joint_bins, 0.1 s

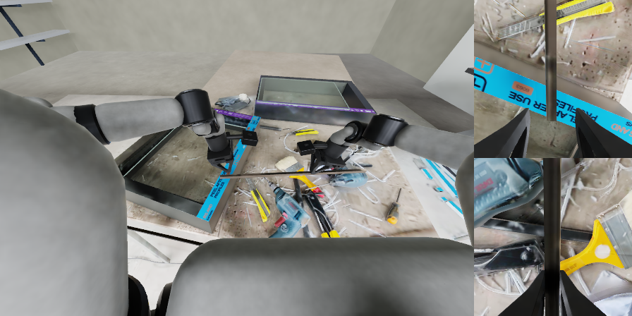R joints -26 75 -32 -131 -2 31 -70, 439 -209 142, -1 25 -97, 100 5 0, 12. L joints -58 56 -62 -129 13 58 -56, 422 88 190, 1 -23 -97, -100 -5 0, 38. Torso joints 678. Base. Camera 63 61 588, 70 -1 -71, -1 -100 0

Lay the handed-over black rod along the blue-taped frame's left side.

128 128 128 128 128 128 128 0 128 124 128 130 128 133 129 104 128 128 128 128
